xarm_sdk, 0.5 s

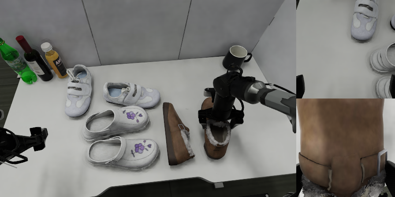R 282 -236 89, -15 -12 -98, -18 -97 14, 91. L 227 355 251, 61 7 -79, 12 -99 1, 101. Camera 26 43 712, 53 -5 -84, -9 -100 0
right.set_servo_cartesian([281.7, -235.8, 89.1, 171.6, 7.3, -11.3])
right.set_gripper_position(761)
left.set_servo_cartesian([227.3, 355.1, 250.9, 179.4, -37.8, 7.2])
left.set_gripper_position(846)

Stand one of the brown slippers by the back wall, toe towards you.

right.set_servo_cartesian([282.7, -234.0, 103.7, 172.5, 5.9, -10.7])
right.set_gripper_position(417)
left.set_servo_cartesian([227.3, 355.1, 250.7, 179.4, -37.7, 7.2])
